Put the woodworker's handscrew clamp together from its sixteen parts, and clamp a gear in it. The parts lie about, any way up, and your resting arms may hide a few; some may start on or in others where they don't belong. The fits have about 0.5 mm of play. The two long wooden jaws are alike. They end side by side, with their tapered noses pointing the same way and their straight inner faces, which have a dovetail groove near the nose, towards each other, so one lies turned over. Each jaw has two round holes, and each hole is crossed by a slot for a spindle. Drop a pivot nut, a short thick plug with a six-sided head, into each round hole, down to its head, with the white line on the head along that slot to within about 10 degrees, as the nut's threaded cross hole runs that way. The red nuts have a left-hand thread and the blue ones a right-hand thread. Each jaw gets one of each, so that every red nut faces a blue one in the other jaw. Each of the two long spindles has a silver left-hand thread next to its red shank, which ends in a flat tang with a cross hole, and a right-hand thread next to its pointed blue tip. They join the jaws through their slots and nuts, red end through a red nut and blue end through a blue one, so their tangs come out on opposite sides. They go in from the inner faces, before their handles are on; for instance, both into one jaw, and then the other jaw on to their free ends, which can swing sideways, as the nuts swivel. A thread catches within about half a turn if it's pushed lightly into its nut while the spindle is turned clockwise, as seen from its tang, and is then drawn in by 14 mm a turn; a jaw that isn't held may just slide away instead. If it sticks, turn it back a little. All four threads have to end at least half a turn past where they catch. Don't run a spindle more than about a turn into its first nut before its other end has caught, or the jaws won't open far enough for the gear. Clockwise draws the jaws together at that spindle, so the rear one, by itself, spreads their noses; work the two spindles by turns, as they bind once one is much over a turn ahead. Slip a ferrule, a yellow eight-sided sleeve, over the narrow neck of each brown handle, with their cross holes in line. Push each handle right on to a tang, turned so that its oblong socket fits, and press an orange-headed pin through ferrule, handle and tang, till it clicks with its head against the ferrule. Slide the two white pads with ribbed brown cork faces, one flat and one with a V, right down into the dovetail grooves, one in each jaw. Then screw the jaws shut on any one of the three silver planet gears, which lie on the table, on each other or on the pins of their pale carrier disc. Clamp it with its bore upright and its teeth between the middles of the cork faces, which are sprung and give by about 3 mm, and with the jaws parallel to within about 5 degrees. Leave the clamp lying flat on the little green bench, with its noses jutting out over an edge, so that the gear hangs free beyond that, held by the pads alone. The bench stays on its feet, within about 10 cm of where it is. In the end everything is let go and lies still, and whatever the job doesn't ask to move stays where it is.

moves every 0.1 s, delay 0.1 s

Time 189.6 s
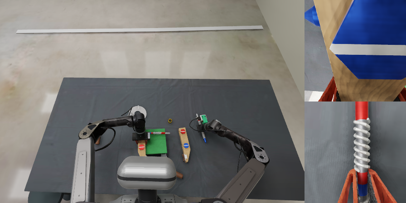C560 R582796366494594533599501514012 L478776331501596474600500505046

R509482503
R511480503501499499490
R512480504
R511480504
R511480504
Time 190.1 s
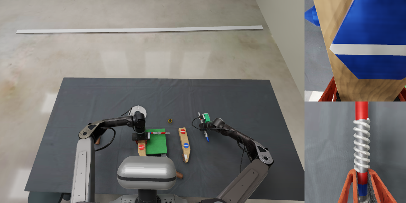C560 R585790365494594533599501515012 L478776331501596474600500505046

R510481503
R511481503501500500490
R511480503
R512480503501500499490
R512480503
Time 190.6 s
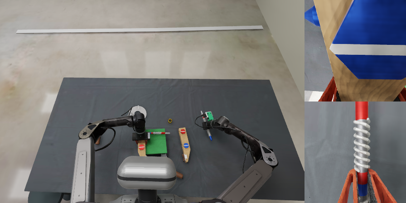C560 R589784365494594533599501516012 L478776331501596474600500505046

R512480502501499500490
R512480502
R513480503
R510483503
R506483500502499499490
